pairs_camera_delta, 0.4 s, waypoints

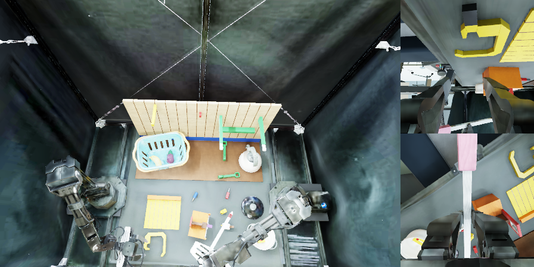R 29 484 909, -13 44 89, -82 -55 15, 12. L -246 504 1012, 73 37 58, 11 -89 44, 44. Camera 1228, 2 -44 -90

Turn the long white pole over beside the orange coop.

R: position x=-30 y=+21 z=+52 rotation rx=-2.4 ry=+13.0 rz=+20.8 grip=-12 | L: position x=+0 y=+0 z=+0 rotation rx=+0.1 ry=-0.1 rz=+0.0 grip=+1
